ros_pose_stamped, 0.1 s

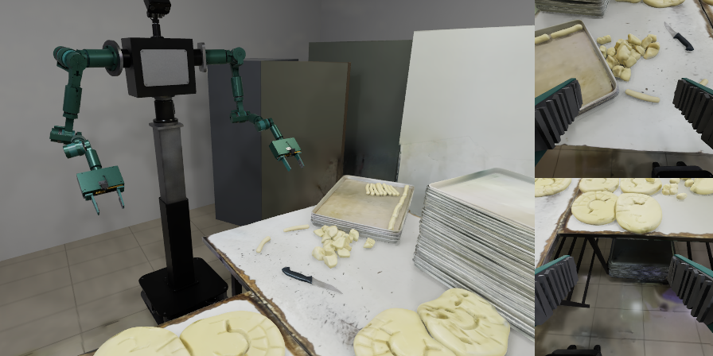R 564 -454 320, 76 2 -65, 0 -100 -3, 80. L 560 462 306, 75 0 -67, -1 -100 0, 80. Base. Head 0 47. Camera 1886 -678 879, -76 55 -34, 59 81 0
right_pose: {position: {x: 0.5637, y: -0.4535, z: 0.3203}, orientation: {x: -0.908, y: 0.007, z: -0.419, w: 0.013}}
right_gripper: {position: 0.0800}
left_pose: {position: {x: 0.5599, y: 0.4618, z: 0.3056}, orientation: {x: 0.912, y: -0.005, z: 0.409, w: 0.001}}
left_gripper: {position: 0.0800}
base: {forward: 0.0000, left: 0.0000, turn_left: 0.000}
head: {pan: 0.000, tilt: 0.814}

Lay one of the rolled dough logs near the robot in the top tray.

right_pose: {position: {x: 0.5636, y: -0.4534, z: 0.3201}, orientation: {x: -0.908, y: 0.007, z: -0.420, w: 0.013}}
left_pose: {position: {x: 0.5600, y: 0.4620, z: 0.3058}, orientation: {x: 0.913, y: -0.006, z: 0.409, w: 0.001}}
base: {forward: 0.0097, left: -0.0035, turn_left: -0.014}
